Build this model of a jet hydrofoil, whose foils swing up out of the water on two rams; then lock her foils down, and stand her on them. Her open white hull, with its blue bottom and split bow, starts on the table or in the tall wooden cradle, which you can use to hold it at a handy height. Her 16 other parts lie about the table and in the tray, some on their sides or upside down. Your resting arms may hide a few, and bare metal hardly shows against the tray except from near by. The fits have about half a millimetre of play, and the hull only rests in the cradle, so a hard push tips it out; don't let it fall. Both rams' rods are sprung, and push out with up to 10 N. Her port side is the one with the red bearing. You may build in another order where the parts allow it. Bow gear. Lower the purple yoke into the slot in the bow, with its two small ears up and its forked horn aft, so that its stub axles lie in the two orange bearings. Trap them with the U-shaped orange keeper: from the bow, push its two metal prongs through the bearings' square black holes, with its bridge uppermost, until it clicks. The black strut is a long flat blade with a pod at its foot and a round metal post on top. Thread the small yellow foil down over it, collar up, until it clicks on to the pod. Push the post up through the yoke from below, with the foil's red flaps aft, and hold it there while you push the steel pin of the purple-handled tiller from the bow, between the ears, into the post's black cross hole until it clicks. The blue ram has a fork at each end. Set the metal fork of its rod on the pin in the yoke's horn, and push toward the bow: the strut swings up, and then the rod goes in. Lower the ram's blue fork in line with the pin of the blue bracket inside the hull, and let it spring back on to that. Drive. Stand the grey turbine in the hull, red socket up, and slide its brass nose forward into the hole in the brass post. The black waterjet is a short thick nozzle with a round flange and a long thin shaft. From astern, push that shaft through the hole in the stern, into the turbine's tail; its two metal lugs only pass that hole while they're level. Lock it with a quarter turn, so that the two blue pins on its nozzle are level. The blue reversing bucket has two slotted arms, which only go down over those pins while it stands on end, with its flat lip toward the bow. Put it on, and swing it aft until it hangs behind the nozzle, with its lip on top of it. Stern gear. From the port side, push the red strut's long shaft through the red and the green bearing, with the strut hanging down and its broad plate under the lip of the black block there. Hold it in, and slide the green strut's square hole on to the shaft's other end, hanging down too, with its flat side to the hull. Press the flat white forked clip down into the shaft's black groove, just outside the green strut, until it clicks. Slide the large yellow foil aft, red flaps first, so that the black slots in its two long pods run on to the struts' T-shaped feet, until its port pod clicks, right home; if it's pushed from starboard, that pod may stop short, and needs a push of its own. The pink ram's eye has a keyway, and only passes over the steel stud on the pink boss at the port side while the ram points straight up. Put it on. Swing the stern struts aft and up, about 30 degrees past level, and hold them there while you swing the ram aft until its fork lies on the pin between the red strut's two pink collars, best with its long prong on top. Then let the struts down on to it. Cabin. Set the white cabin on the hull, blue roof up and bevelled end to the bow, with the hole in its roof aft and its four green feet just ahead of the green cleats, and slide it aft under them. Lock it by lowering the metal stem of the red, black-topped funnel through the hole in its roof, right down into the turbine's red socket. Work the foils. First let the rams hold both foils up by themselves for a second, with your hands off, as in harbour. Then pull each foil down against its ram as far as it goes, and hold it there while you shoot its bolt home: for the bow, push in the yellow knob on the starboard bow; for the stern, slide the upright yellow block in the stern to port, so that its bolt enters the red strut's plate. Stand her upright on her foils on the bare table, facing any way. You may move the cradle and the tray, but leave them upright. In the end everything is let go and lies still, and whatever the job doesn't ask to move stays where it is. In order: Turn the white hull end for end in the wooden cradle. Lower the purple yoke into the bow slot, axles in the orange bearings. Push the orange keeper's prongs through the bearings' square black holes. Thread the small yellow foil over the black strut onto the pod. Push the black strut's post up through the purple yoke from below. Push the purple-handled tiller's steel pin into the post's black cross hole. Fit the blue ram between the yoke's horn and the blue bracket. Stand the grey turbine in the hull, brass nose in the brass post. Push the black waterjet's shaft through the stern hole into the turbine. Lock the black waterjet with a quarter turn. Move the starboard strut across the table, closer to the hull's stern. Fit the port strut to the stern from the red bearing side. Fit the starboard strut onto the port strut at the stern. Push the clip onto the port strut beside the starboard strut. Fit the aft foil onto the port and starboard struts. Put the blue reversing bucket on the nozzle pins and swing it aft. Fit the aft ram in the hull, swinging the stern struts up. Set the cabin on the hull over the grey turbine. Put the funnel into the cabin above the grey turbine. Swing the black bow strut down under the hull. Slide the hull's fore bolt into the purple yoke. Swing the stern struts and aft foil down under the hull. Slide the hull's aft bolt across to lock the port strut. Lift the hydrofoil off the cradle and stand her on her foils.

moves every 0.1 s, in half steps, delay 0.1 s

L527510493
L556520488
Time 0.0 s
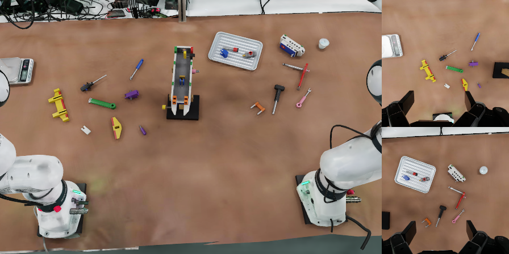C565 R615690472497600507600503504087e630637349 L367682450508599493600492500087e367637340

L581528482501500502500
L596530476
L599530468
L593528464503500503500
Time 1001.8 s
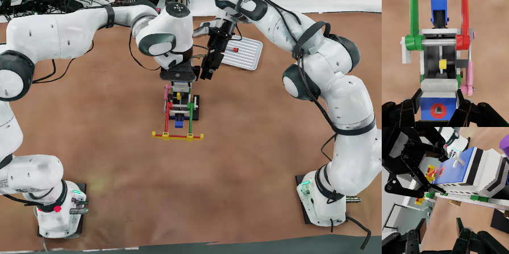C565 R513739416466543416468578554057e592669378 L490739410500600495400500505061e383651362

L500510506
L500510506
L500510506
L500510506
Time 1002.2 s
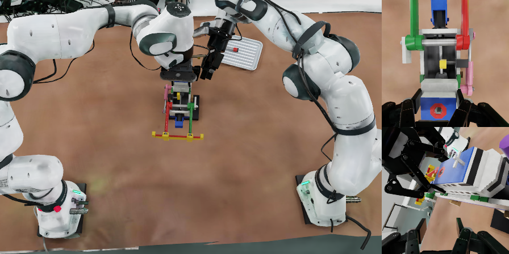C565 R513739416466543416468578554057e592669378 L490739410499600495400499505061e383651362

L500510506
L500510506
L500510506
L502510504
L502510499495500498490
L500510496
L501510491495500498490
L499510487495500498490
L500508483495500498490
L501508480495500498490
L499508477495500498490
L499508472
L500508468
L500508468
L500508468
L501508470
L501508470
L501508470
L501508470
L501508470
L501508470
L499506470495498498490
L499504470
L498502468497496497490
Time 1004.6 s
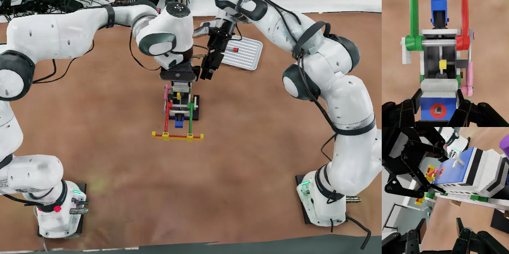C565 R513739416466543416468578554057e592669378 L490739410500600495400500505061e383651362

L498500468497496497490
L497500467497496499490
L498500468
L496500469
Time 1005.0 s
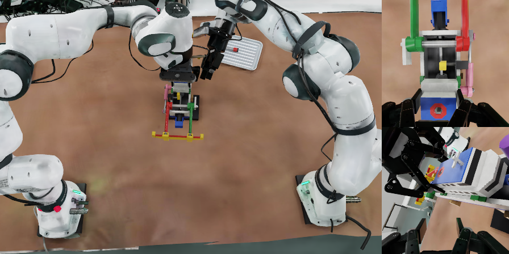C565 R513739416466543416468578554057e592669378 L490739409500600495400500505061e382651362

L497498471497496499490
L498498473496496500490
L498498475496496500490
L498498475496496500490
L498498475496496500490
L498498475496496500490
L498498475496496500490
L496498476496496500490
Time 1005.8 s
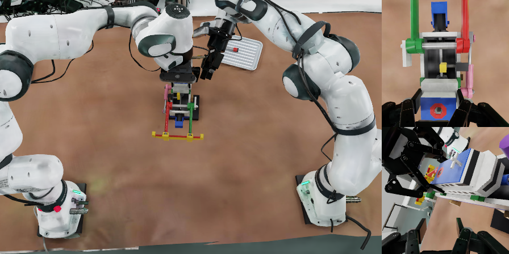C565 R513739416466543416468578554057e592669378 L490739408500600495400500505061e382651362

L497498477
L497498477
L497498477
L497498477
L496496476
L495496472497496499490
L494494470
L495494472
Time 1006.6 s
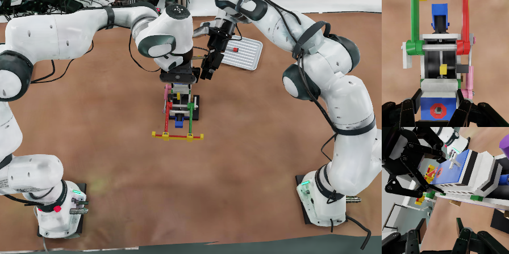C565 R513739416466543416468578554057e592669378 L490739407500600495400500505061e382651362

L495494472
L495494472
L495494472
L495496472
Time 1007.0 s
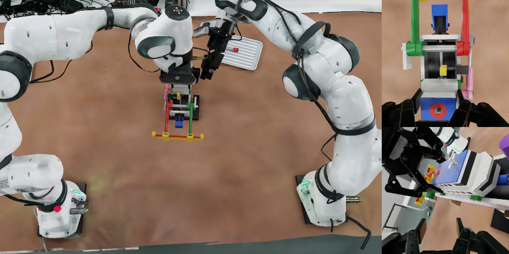C565 R513739416466543416468578554057e592669378 L490739407500600495400501505061e382650361

L495496472
L495496472
L495496472
L495496472
L495496472
R515512522506506500476 L496496480497498499514
R531524545513512499476 L499498487498498501514
R546534565520516501477 L500500496500500500514
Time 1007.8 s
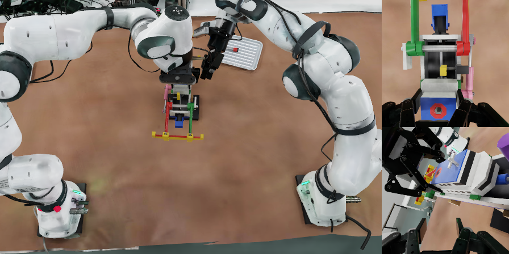C565 R514739417465544417468578555048e592669378 L490739407500600496400501505063e382650361

R556540574524518501493 L501498497500500500510
R561540575526518500500 L501496502
R560540573526518500500 L500494504
R559540571526516500500 L500494506
